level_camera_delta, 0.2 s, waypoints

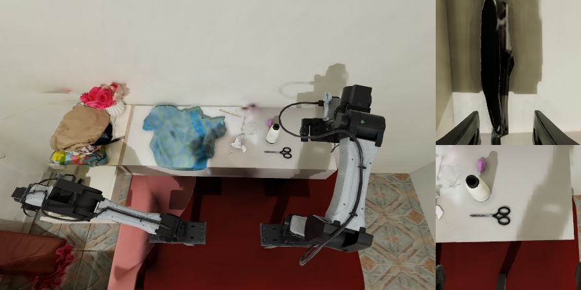R 311 642 374, 0 89 46, 100 2 -3, 98. L -644 1012 261, -3 95 31, 100 4 -3, 41. Camera 1062, -1 89 46, 100 1 0

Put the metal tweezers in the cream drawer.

R500500500500500500501 L502449499501500502501
